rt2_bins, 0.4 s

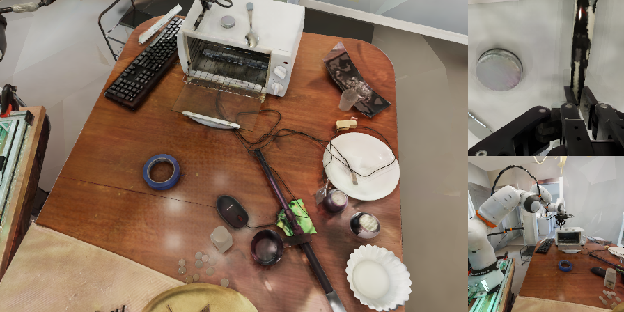R 686 448 241, 12 23 -96, -90 45 0, 11. Camera 711 -364 836, 3 45 -89, 100 -7 0

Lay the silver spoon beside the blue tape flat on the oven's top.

0 129 130 119 128 128 128 255
